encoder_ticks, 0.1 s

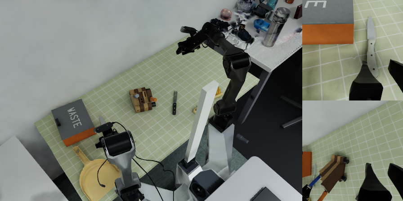R joints -24 87 -73 33 61 -15, 371 -343 232, 50 29 -82, -23 -87 -45, 33. L joints -20 88 -15 -9 -25 3, 289 218 46, 68 -15 -72, -22 -98 0, 42. Camera -321 443 1147, 47 -39 -79, -64 -77 0
1778,3043,1216,2428,2742,1881,33,1817,3054,1879,1944,1765,2087,42

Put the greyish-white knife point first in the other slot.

1778,3043,1216,2428,2742,1881,33,1816,3060,1878,1941,1762,2086,42
